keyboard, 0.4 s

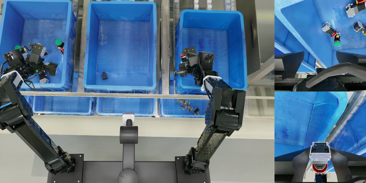R 238 948 471, -19 77 61, -96 -1 -29, 39. L -419 926 476, 27 73 63, -93 3 37, 73. Camera 851, 0 94 33, 100 0 0

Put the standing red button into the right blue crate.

R> d48 f25 w11 k8 e14 l1 x39 L> a49 f12 w15 k5 q14
